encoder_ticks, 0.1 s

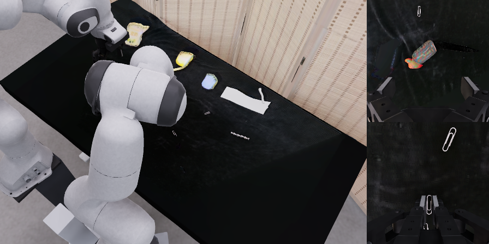R joints 4 24 19 -134 -19 155 84, 458 -29 22, -1 0 -100, -100 0 1, 7. L joints 1 -14 -8 -143 -3 129 40, 439 194 236, 0 0 -100, -100 0 0, 85. Camera -70 -540 1130, 43 33 -84, 60 -80 0
2092,2322,2268,523,1836,3815,3005,7,2055,1885,1960,425,2019,3511,2499,85

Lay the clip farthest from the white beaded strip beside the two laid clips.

2098,2327,2266,531,1831,3816,3009,0,2055,1886,1959,426,2020,3513,2497,85
